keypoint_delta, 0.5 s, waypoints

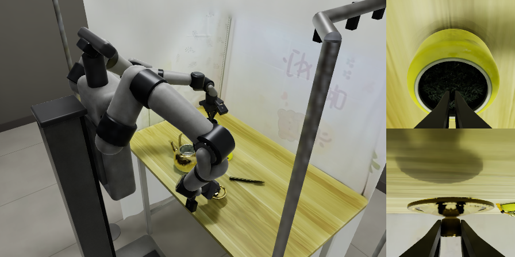R 90 885 882, 57 67 47, -64 0 77, 18. L 88 827 1302, 2 100 1, -86 2 -52, 5. Camera 945, 0 56 83, 100 0 0

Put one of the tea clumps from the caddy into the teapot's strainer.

R500500500489500514512500486 L457432341497496551494497524
